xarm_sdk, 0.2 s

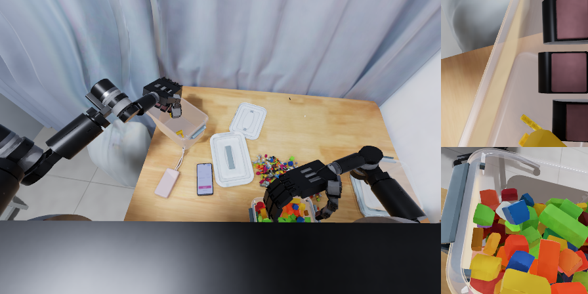R 252 -301 201, -97 26 -2, 19 66 -72, 106, tips -36 85 167, 35 199 218, 31 226 194, 30 242 161. L 723 237 199, 5 -70 -71, -76 -49 42, 20, tips -21 -99 156, -32 -126 145, -40 -136 113, -39 -154 87. Base. Camera 114 1 914, 50 1 -86, 1 -100 0
right.set_servo_cartesian([252.2, -301.4, 201.0, -91.6, -43.6, 76.0])
right.set_gripper_position(770)
right.move_thumb(-35.6, 85.0, 167.2)
right.move_index(34.6, 198.9, 218.3)
right.move_middle(31.4, 225.6, 193.9)
right.move_ring(30.4, 242.4, 161.0)
left.set_servo_cartesian([723.1, 236.7, 198.7, 149.3, -34.0, -38.8])
left.set_gripper_position(140)
left.move_thumb(-20.8, -99.2, 156.0)
left.move_index(-31.7, -125.8, 144.5)
left.move_middle(-40.3, -136.2, 113.2)
left.move_ring(-39.5, -153.8, 87.1)
base.move(0.0, 0.0, 0.0)

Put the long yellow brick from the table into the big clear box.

right.set_servo_cartesian([252.3, -301.4, 201.1, -91.6, -43.6, 76.2])
right.set_gripper_position(771)
right.move_thumb(-35.6, 84.5, 168.1)
right.move_index(35.1, 199.2, 218.5)
right.move_middle(32.2, 226.0, 194.2)
right.move_ring(30.6, 242.2, 160.8)
left.set_servo_cartesian([723.6, 235.7, 189.9, 149.3, -34.2, -38.7])
left.set_gripper_position(135)
left.move_index(-32.4, -126.6, 145.2)
left.move_middle(-40.4, -136.4, 113.4)
left.move_ring(-39.7, -153.8, 87.1)
